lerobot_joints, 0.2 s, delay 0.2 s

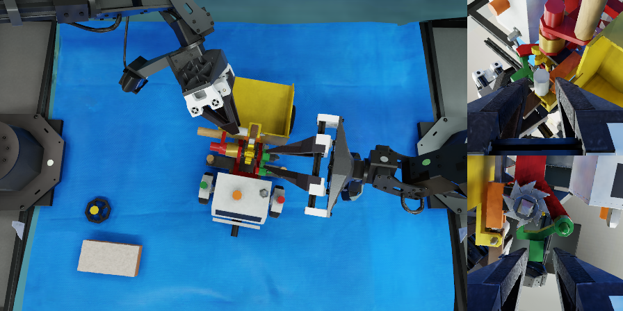R joints 16 -4 53 40 -42 147, -26 -47 165, 18 95 -24, -98 15 -13, 20. L joints 24 14 9 -55 72 -141, 29 20 170, -67 -40 -62, 70 -8 -71, 22. Camera -136 20 657, 23 -1 -97, 1 -100 1
{"right_j1.pos": 15.7, "right_j2.pos": -4.0, "right_j3.pos": 53.5, "right_j4.pos": 40.1, "right_j5.pos": -42.0, "right_j6.pos": 146.6, "right_grip.pos": 32, "left_j1.pos": 24.4, "left_j2.pos": 13.7, "left_j3.pos": 8.9, "left_j4.pos": -54.9, "left_j5.pos": 71.7, "left_j6.pos": -140.9, "left_grip.pos": 34}

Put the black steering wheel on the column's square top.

{"right_j1.pos": 15.8, "right_j2.pos": -4.5, "right_j3.pos": 54.3, "right_j4.pos": 39.7, "right_j5.pos": -42.8, "right_j6.pos": 147.1, "right_grip.pos": 34, "left_j1.pos": 24.4, "left_j2.pos": 13.8, "left_j3.pos": 9.0, "left_j4.pos": -54.6, "left_j5.pos": 72.3, "left_j6.pos": -140.6, "left_grip.pos": 37}
